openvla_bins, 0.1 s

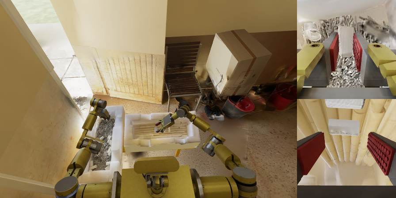R 77 263 1370, -58 53 62, 4 78 -63, 58. L -391 188 1437, 5 47 88, 99 12 -12, 18. Camera 1328, -3 -63 -77

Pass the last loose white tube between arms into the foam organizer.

118 122 114 128 125 130 190 133 120 113 126 132 121 14
